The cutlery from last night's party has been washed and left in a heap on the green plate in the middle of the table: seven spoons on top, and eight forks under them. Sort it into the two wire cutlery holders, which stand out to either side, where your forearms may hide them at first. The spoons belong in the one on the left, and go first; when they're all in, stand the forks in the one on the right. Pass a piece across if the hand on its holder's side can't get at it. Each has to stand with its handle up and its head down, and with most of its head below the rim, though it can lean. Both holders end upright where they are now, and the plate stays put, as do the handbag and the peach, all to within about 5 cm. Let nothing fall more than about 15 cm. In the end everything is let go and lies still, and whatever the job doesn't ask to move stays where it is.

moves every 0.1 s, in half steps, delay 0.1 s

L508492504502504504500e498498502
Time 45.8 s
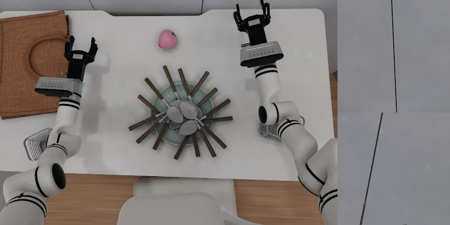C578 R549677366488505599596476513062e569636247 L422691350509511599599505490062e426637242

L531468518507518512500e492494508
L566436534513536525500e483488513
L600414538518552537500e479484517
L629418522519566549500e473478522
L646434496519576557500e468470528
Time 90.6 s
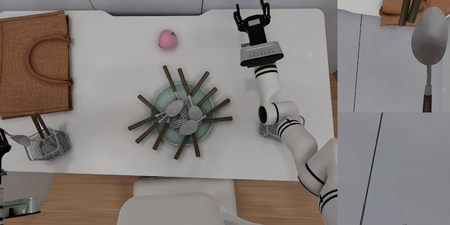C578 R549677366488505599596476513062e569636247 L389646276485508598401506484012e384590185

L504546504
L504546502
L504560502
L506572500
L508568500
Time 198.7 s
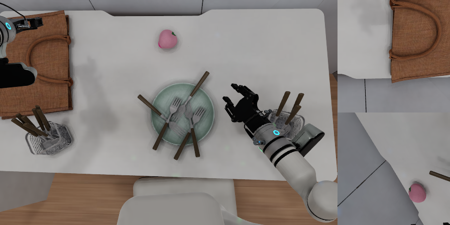C578 R530672298456547576460566436038e613615218 L402648341480579558402483489061e392563250

R456516493499482486500
R445526487499474480500e479510557
R435526484501470478500e472512561
R437526482499470478500
R437522480501470478500
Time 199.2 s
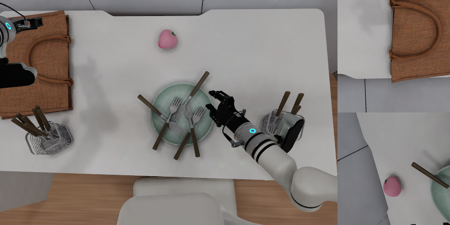C578 R517679294450557566487570430038e607617234 L402648341480579558402483489061e392563250

R439518480503470476500e460506560
R441520473501470476500e457506554
R441514473499470480500
R446514471499470478500
R448512471501470476500e445500551
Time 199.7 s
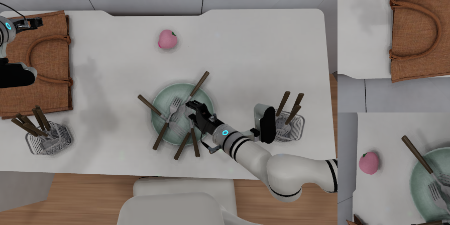C578 R504685288448568552522569431038e596616251 L402648341480579558402483489061e392563250

R450512463501468476500e446504541
R450510461499470480500
R452510459497470478500
R457510455497470476500
R457508451495468478500e428486534
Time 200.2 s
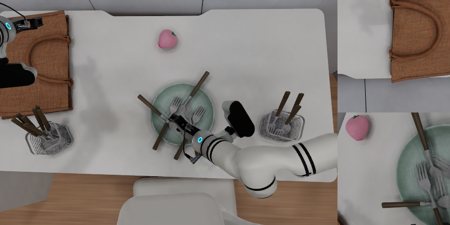C578 R493689278453580537555559441038e581613264 L402648341480579558402483489061e392563250

R459508450491470479500e430488526
R476504471495486490500
R479504475494486492500
R482510465491484487500
R476506469491486489500
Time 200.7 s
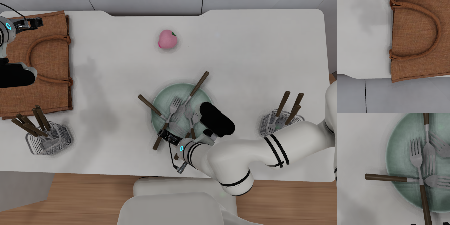C578 R487691269460589523573546450038e568610270 L402648341480579558402483489061e392563250

R483504475492490494500e474502502
R487504481494492496500e486506499
R491506479494494496500
R489504483494494496500
R491504485494494496500
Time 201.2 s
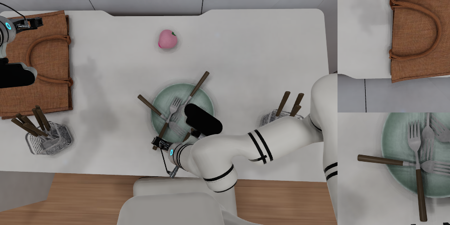C578 R484693263464592514580538453038e561608272 L402648341480579558402483489061e392563250

R491504487496494498500
R491504483496494498500
R493502486494494498500
R492500492
hold
